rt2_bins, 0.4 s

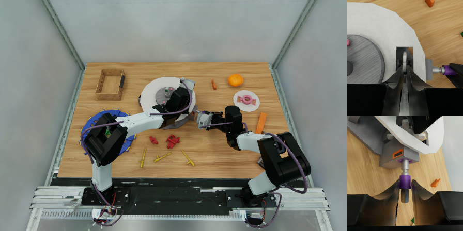R 365 -130 80, 62 69 -37, 68 -24 69, 20. L 408 -38 113, 79 -34 -50, -39 -92 1, 6. Camera -142 -3 941, 50 2 -86, 2 -100 -2

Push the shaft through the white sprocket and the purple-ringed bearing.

0 130 133 128 128 128 128 255 128 128 128 128 128 128 255
